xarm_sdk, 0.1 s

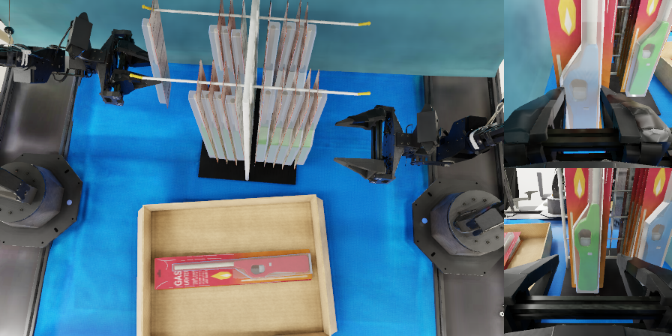R 136 -184 151, 3 100 1, 100 -3 0, 70. L 263 202 157, -2 -99 -10, -100 1 1, 36. Camera -141 -16 916, 27 1 -96, 6 -100 1
right.set_servo_cartesian([135.9, -184.2, 150.6, -12.0, -89.4, -79.5])
right.set_gripper_position(842)
left.set_servo_cartesian([263.4, 201.9, 156.7, 174.8, -84.2, -85.6])
left.set_gripper_position(434)

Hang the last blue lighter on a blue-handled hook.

right.set_servo_cartesian([136.0, -184.1, 150.4, -15.3, -89.4, -76.3])
right.set_gripper_position(850)
left.set_servo_cartesian([264.8, 195.2, 156.0, 181.6, -84.0, -92.4])
left.set_gripper_position(0)
